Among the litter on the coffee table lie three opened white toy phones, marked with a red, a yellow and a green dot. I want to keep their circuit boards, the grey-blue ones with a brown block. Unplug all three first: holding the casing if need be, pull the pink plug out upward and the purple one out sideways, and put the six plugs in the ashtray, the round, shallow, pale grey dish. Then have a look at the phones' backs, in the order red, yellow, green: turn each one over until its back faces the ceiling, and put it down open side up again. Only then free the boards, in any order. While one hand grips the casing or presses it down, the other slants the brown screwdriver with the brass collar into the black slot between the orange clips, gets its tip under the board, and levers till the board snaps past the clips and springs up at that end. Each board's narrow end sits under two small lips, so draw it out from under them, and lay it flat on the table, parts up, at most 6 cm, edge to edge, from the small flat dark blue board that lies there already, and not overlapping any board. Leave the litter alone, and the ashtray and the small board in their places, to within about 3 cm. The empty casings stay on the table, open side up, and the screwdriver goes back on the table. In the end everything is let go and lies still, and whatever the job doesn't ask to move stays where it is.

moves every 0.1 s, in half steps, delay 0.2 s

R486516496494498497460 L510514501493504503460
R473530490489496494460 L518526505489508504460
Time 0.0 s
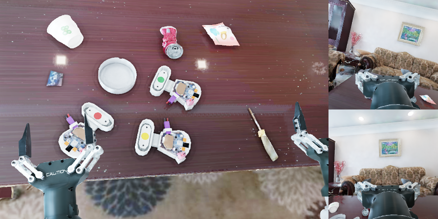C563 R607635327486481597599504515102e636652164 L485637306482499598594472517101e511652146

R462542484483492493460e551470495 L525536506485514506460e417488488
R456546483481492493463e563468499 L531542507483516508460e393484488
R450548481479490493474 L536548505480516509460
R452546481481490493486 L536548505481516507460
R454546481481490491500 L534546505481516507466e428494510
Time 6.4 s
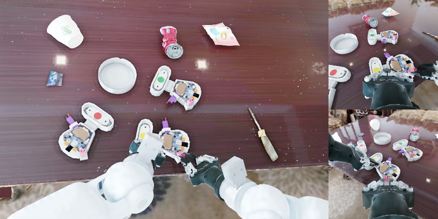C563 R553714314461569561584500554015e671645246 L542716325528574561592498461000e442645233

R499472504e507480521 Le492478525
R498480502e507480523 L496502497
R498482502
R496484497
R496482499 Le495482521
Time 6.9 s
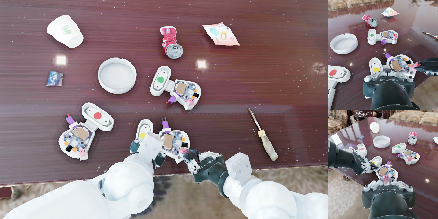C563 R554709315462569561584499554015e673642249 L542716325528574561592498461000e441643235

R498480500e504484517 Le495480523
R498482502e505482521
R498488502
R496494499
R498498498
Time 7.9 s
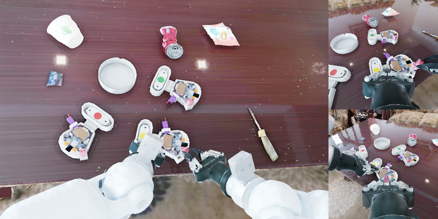C563 R554706314461569561584499554016e673640252 L541716325528574561592498461000e440641237

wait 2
R488502516
R477504533502500500490
R472504553504500501490
R469506558504500503490
R467504562e467504544
R469504562504500501490e467500548
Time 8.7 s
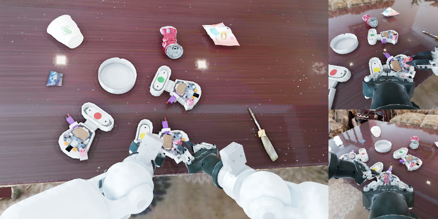C563 R548706321460568562584500555016e669643256 L541716325528574561592498461000e440641237

R466500564
R467502560504500501490
R465502560504500503490
R469502562504500501490
R468500564504500501490e464494541
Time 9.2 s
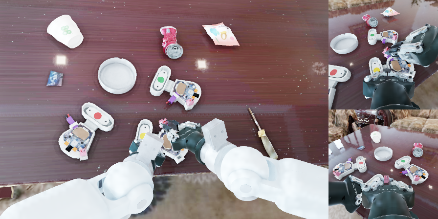C563 R537706336458565563583500555016e658644267 L541716325528574561592498461000e440641237

R469500562504500501490e463490543
R469502562504500501490
R467504560504502501490
R469504562504502501490
R467504560504500503490
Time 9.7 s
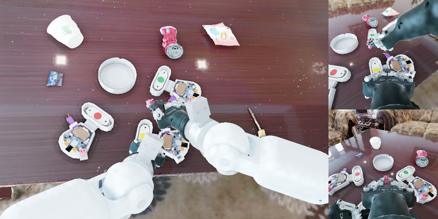C563 R528705351457562565583500556016e649644275 L541716325528574561592498461000e440641237

R471504562
R469506562504500501490e457490532
R469506562506500501490e455488532
R471510562
R471516560504502501490
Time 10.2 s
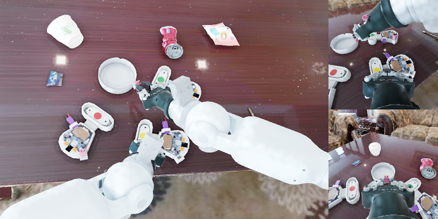C563 R519705363454559567583500556016e638644282 L541716325528574561592498461000e440641237

R471518562
R476532555502500500490
R478534551
R493528531502502498490
R499524518
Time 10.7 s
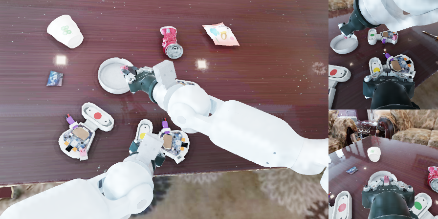C563 R509709377453556568582500557016e626643287 L541716325528574561592498461000e440641237

R500526512502500500490
R501522508500500500514
R506514503500502500513
R504506501500500500511
R502504498
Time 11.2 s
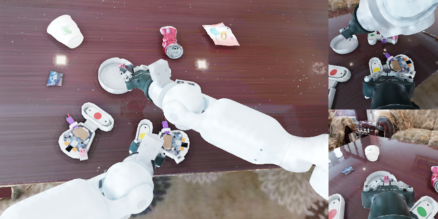C563 R508714381453555569583500556024e621644288 L541716325528574561592498461000e440641237

hold
R504504501
R504504501
R507486497
R509468491
R503456490
R497456490
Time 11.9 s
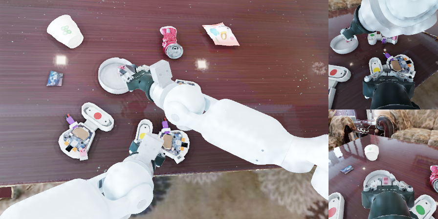C563 R510713380454556569583499556027e622644287 L541716325528574561592498461000e440641237

R497474493
R496488497
R496496499
R498496500
R498496500
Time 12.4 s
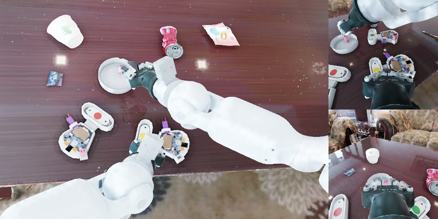C563 R510707379453555569582499557027e626642288 L541716325528574561592498461000e440641237

hold
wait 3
R513502482490506497506 L500494500
R528502464483510493506 L498488498
R532498448479512491505 L501480496
R537500443475514490500 L505472497
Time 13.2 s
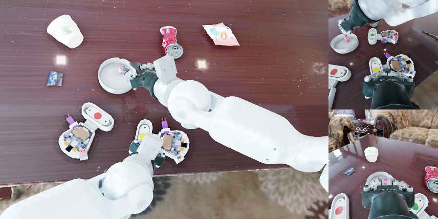C563 R512707377457559568584500554030e626642288 L541716325527575561592498461000e440640237

R535496438473514490500e517486507 L508464497e491482509
R539494441473514490500e516478512 L510458497508500497500e489480506
R540490445475512488500 L511460492513500494500
R538494445475514490500 L514468484513500492500
R538496445475514490500 L515472482513500492500
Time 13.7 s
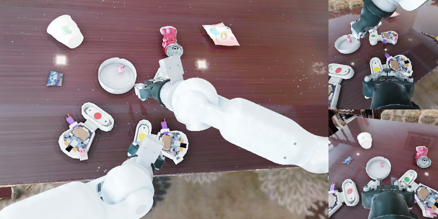C563 R523707362472578556591503541033e630640288 L540711322527574562592499462000e438637237

R539502441473514490500e510470518 L517472480513500492500
R539502443473514490500e510458526 L517476480513500494500
R543500456480514487500 L519478483513502494500
R526502472487508492500 L516482490509502493500
R518506474488506496500e508470517 L513486496507500495500
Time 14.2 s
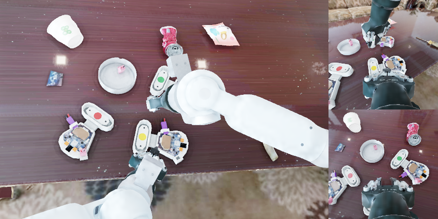C563 R535707346489593536596501527033e632636291 L542707316530565570592499462000e436637231

R520506473486508496500e509458522 L514484498507500495500
R525504481489508492500 L515484496505500495500
R521506483491506495500 L514484500505500497500
R514506488492504497500e504468515 L510484503
R512506490494504497500e503456521 L512486504505502497500
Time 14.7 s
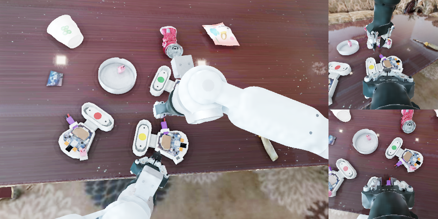C563 R539708340494596526598500522033e633630294 L543707313530563572593498462000e435637230

R514502498497504495500 L514484504505502495500
R513506492497504495500 L512486502505500497500
R513508492494504497500e500468514 L510486503
R510508489494504497500e499456518 L512486504505502497500
R514502502 L513484506505502495500
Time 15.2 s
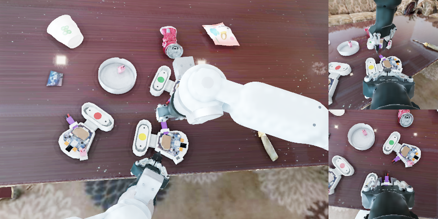C563 R541709337496598522598499519033e633625296 L543706313531562573593498462000e435637229

R508504501 L510486503
R502504498e499490504 L507488505
Re499490504 L507490505
L505492505
L504494503
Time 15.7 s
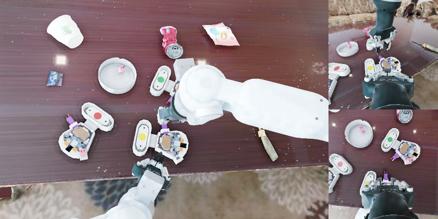C563 R542710336498598520598498518033e633619298 L544705313532560573592498462000e435637229

L504496503
hold
hold
hold
hold
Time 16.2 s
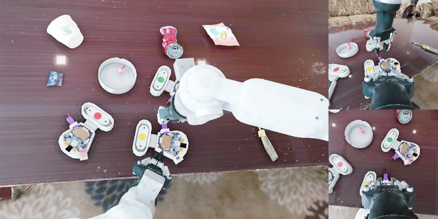C563 R542710336498598520598498517033e633619299 L545704313532559574592497462000e436638230

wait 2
R500510502 L508508517
R499520504 L515514537
R499530504498502500500 L518522553
R499534504e487490508 L518526559
R501528504e488482510 L510530542
R505518507 L501532522
R501514504 L495532503
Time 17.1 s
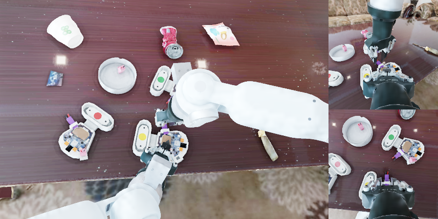C563 R542716336498598519599499517033e632619299 L550708323533559574592497461000e441642235

R499514504 L496532489
R502512502 L496522487e502510486
R502508500 L499512494e501508490
R502504500500500500467e495488505 L499510494
R500504500500500500467e495488505 L499510494
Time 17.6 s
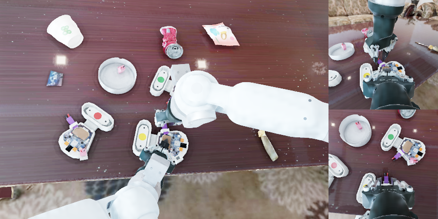C563 R542718337498598520599499517033e631618300 L550713325533558574592497462000e442645235

R502500502500500498478 L497510493
R500500502500500500488 L497510493
R500500502500500500488 L497510493
R500500500500500500488 L499510494
R500498500 L499508494
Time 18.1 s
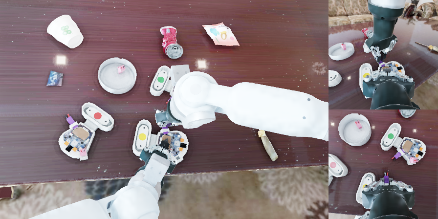C563 R542719337498598520599498517013e630617300 L550713325533558574592497462000e443645235

R500496500 L499508494
R499496508 L499508494
R496496514 L499508494
R494496525 L497508493
R493496533 L499508494
R494496542 L499508494
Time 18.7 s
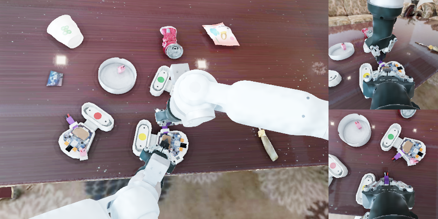C563 R542719338499598519599498517013e629617300 L550713325533558574592497462000e443645235

R494496544 L499508494
R497486532 L499508494
R497476518 L499508494
R497480510 L497508493
R497484504 L497508493
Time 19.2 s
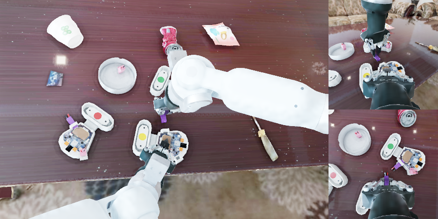C563 R540716347498598520599498517013e626615302 L550713325533558574592497462000e443645235

R500484500e501482504 L499508494
R500482500e501480504 L499508494
R500484500 L499508494
R500486498 L499508494
R500486498 L499508494
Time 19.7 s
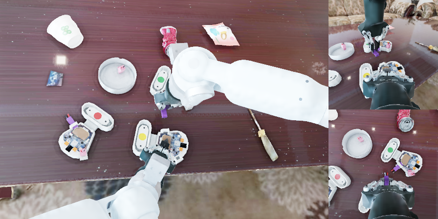C563 R540713348498598520599498517013e626612303 L550713325533558574592497462000e443645235

R500488500 L499508494
R500492500 L497508493
L497508493
L499508494
L499508494
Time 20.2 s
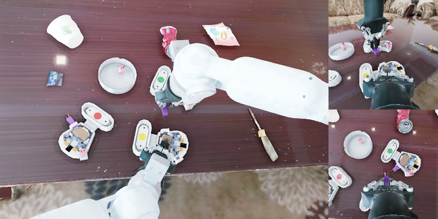C563 R540710348498598520599498517013e626611303 L550713325533558574592497462000e443645235

L499508494
L499508494
L499508494
L499508494
L499508494
L499508494
L497508493
L497508493
L499508494
R484502512506496503490 L499508494
R468502524513490506490 L499508494
R455502532519486509490 L499508494
R451502533519486509490 L499508494
R447498533519484509490 L497508493
R446496537521484509490 L497508493
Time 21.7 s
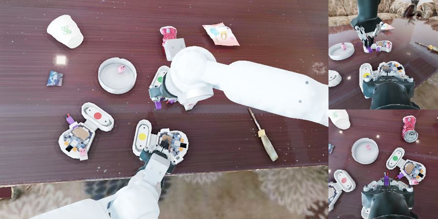C563 R532709354491595531597501526013e624611303 L550713325533558574592497462000e443645235

R450498537523484507490 L499508494
R450498535521484507490 L499508494
R448500535521484509490 L499508494
R452502539521486509490 L499508494
R452510537521486509490 L499508494
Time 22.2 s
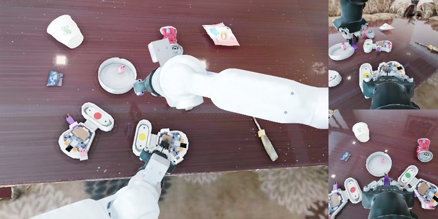C563 R518707364477585547591502541013e620612303 L550713325533558574592497462000e443645235

R452514539521484509490 L497508493
R461530535521486507490 L497508493
R469540530519488507490 L499508494
R484534512510492503490 L499508494
R497526510508496501490 L499508494
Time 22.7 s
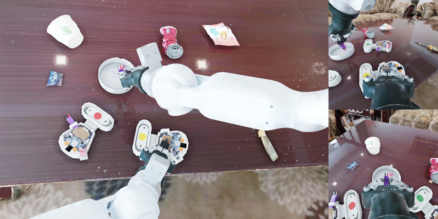C563 R506711373463572558585501553013e615616303 L550713325533558574592497462000e443645235

R494522511510494503490e502532488 L499508494
R498522502504496503515e504530488 L499508494
R504514499500500502515 L497508493
R502500502500500500513 L497508493
L499508494
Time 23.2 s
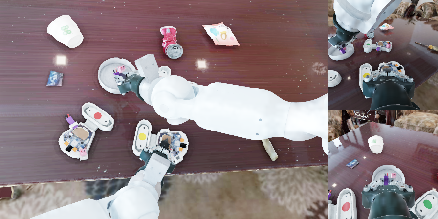C563 R505716374460569560583499556019e614621301 L550713325533558574592497462000e443645235

L499508494
L499508494
L499508494
R502482498 L497508493
R505464493 L497508493
R503458492 L499508494
R502464488 L499508494
